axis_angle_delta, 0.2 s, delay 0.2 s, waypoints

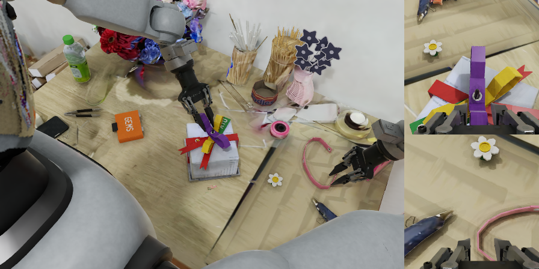R 540 -323 59, -22 39 -90, 87 49 0, 28. L 457 43 148, -25 -61 -75, -93 38 0, 28. Camera -14 -225 848, 50 31 -81, 52 -85 0

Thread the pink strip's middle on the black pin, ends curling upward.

right position: -0.6 0.4 -2.1; rotation: -0.05 0.80 0.60 0.4; gripper: 2.8
left position: 0.5 1.1 2.3; rotation: 0.08 -0.85 0.53 0.2; gripper: 2.8
